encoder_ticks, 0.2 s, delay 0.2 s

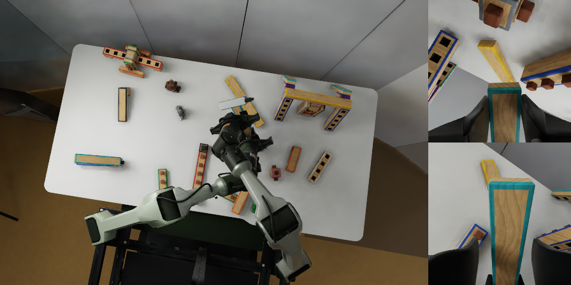R joints 41 120 -89 -41 49 35, 438 -62 163, 56 -12 -82, 38 -84 38, 46. L joints -63 141 -112 54 53 56, 393 -116 93, 73 1 -68, -37 85 -39, 31. Camera 210 -23 1295, 11 2 -99, 18 -98 0
2515,3414,1031,1578,2601,2451,46,1330,3657,769,2668,2651,2682,31

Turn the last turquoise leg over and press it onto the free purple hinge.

2504,3434,1019,1570,2590,2458,47,1330,3657,769,2668,2651,2682,0
